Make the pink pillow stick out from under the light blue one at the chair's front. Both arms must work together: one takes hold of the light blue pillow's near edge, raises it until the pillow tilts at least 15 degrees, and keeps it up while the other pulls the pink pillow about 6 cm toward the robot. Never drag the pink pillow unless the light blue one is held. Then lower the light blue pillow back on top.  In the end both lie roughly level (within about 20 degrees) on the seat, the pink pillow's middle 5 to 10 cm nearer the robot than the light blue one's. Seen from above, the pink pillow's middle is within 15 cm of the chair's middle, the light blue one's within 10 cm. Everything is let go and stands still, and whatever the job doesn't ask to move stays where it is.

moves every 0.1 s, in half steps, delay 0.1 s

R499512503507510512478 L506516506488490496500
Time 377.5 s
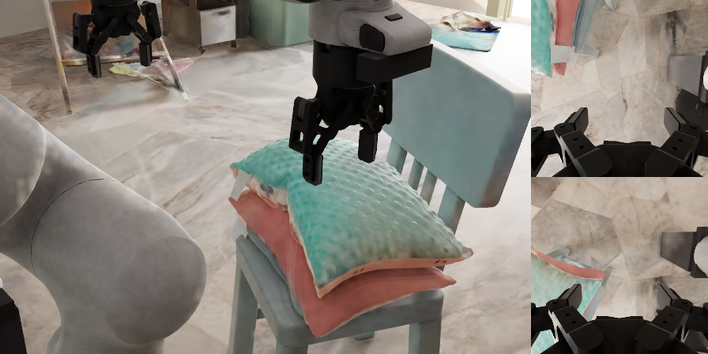C526 R520594438499600499425498434085e433509361 L439594532501600498424499435085e351508457

R496526505514520522478 L515534512477478493500
R499536506518524529481 L520546521470474493500
R500534507517524527491 L523542521471476492500
R496530509517524527500 L521534515473476491500
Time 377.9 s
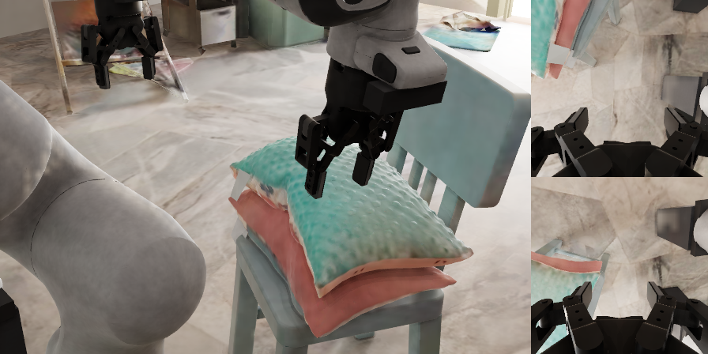C526 R519599439484598510417492445063e437507362 L442601534506598482434491425085e356505463

R498530508517524527500 L518536514473474491500
R499530510517522527500 L519540516471474492500
R499530510518522524500 L523540519471476492500
R498530508518524524500 L522538520473476491500
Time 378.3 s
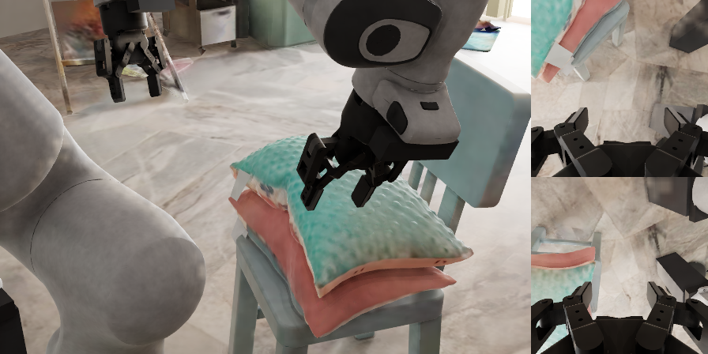C526 R519605440468591525411480458063e444505365 L445609537517592465449478417085e365502473

R496532509519524526500 L520538518473476491500
R498532508517524527500 L519538516472476489500
R501530509517524527500 L520538518470476490500
R499530510517522527500 L522538517471476492500
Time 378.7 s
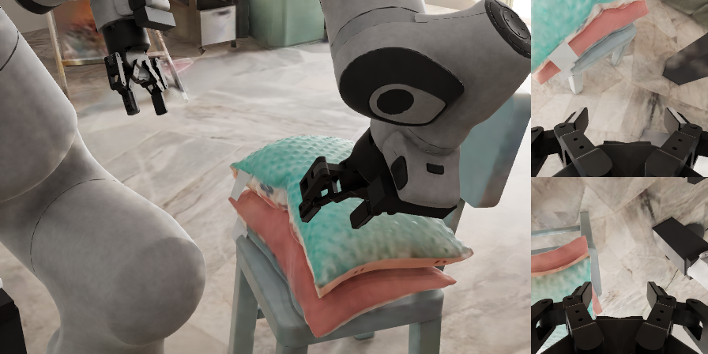C526 R518612442457580542410467472063e451503368 L448617540530582452463464415085e375501485

R498530508519522526500 L523538519473476491500
R501530509517524527500 L520538518473474491500
R499528510517524527500 L519538519473474491500
R498530508519524526500 L519538519473476491500
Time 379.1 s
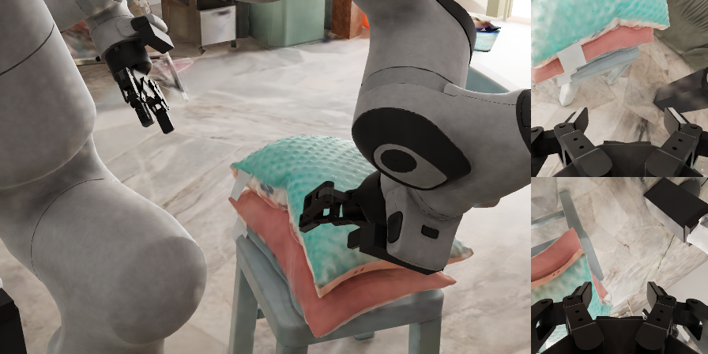C526 R517618443451562561415450484063e462502374 L453626544547568443478447418085e387504498

R499532510518524524500 L522538520472476489500
R498530508518524524500 L520538521470474490500
R499530510517522527500 L518540522471474492500
R503530508517524527500 L520538521473476491500
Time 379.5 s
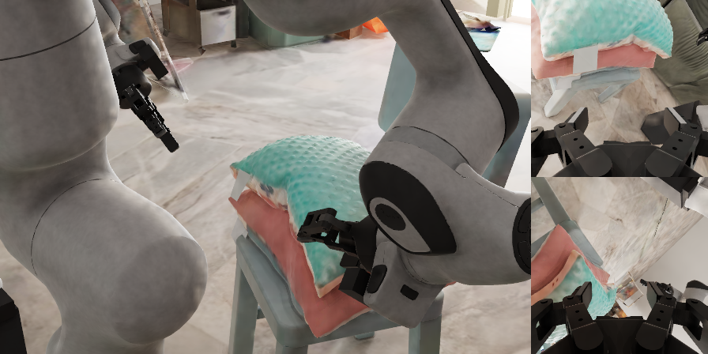C526 R517624445453547575423437491063e472502381 L456633547559554441488433427085e396509508

R503532508519524526500 L522538520473476491500
R503528508518524524500 L520538521473474491500
R501528506518524524500 L520538521473474491500
R503530505516524525500 L522538520473474491500
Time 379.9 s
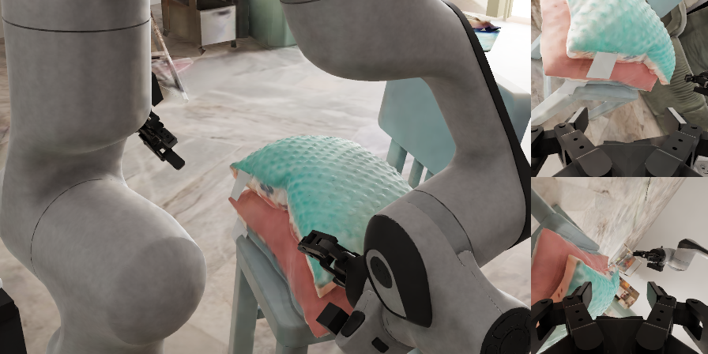C526 R516630446460528587435424495063e486506392 L460641550573539444496420440085e403517520

R501530506517524527500 L520540521473476491500
R503532508517524527500 L520540521473474491500
R503532508518524524500 L518538522473474491500
R503532508518524524500 L518538522473474491500
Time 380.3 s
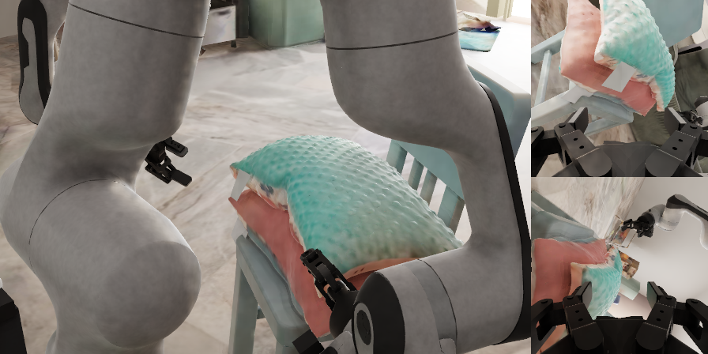C526 R516636447474509596453412495063e504517402 L464650554586522454501409459085e407529532

R503530508519524526500 L520540521473476491500
R504530507517524527500 L521542522473474491500
R503532505516524525500 L520540521471474492500
R503528505515524524500 L517536520474476492500
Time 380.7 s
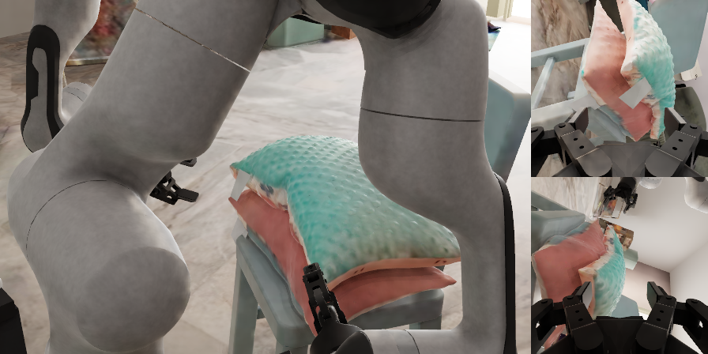C526 R516642448489495599468406492063e517529407 L467657557594510466501403476085e409538539

R501524506514520519500 L513530518479480492500
R501520506511514514500 L512524516484484493500
R502512503505508508500 L506512510491492496500
R504510502504506507500 L505510508493494497500
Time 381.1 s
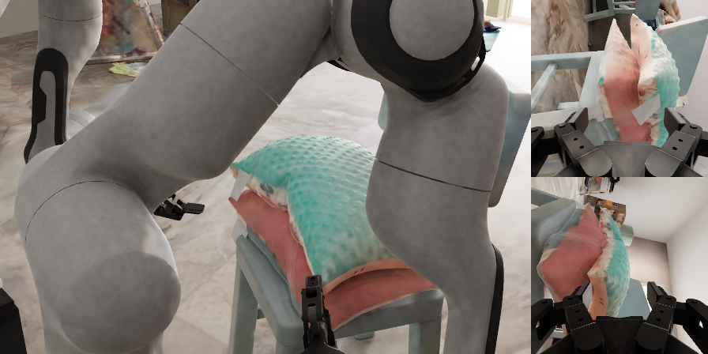C526 R516646449503486599479403487063e526540407 L469663560597501478499400490085e408546545

R504508502505508508500 L506508510492492498500
R501512502505510508500 L507516507491490496500
R500514500505508508500 L506516506491492496500
R501510502505508508500 L506514510491492496500
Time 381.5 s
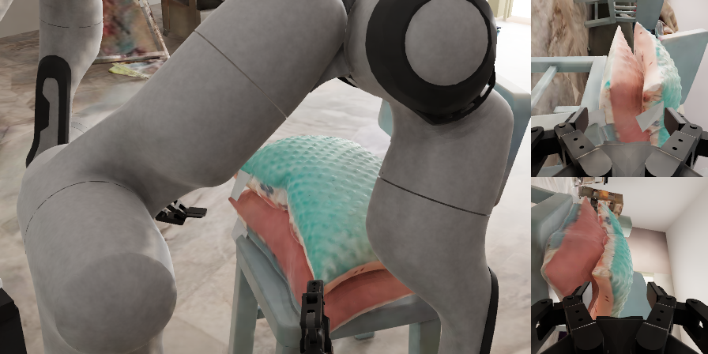C526 R516648449509483598484402485063e529545406 L470665561598499483498400496085e408549546

R504510502505508508500 L505514511492490498500
R501508502503506505500 L504508507494494499500
L503504501
hold
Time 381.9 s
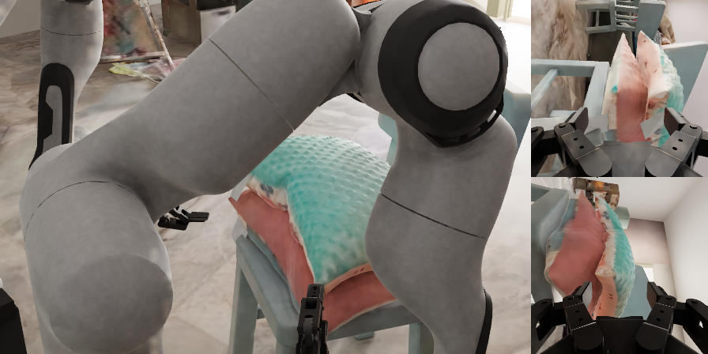C526 R516649450514481597488402483063e531549406 L471667562599497488497400501085e408552548

hold
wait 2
R506506529
R513512558
R510512557502498499500
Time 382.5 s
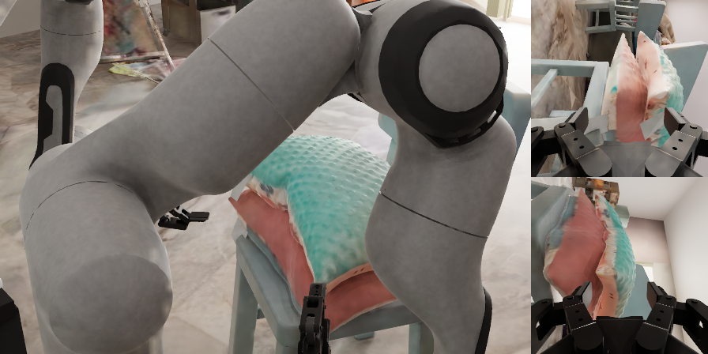C526 R518650455515480597488402482063e530549407 L471667563599497487497400501085e408552548

R506504548
R510498539
R507494542
R505492542
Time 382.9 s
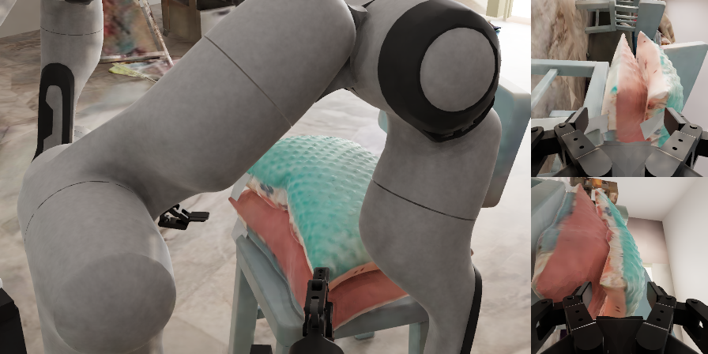C526 R519650464514479597488403481063e529547410 L471667563599497487497400501085e408552548

R503494528
R503494520
R500494512
R501496509
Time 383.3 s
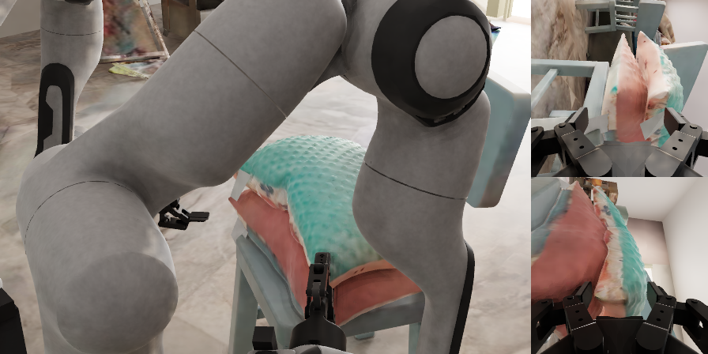C526 R520648469514479597488403481063e527545412 L471667563599497487497400501085e408552548

R500500504498500501460
R499502503500500500460
R498502501500500500460
R498502501500500500460
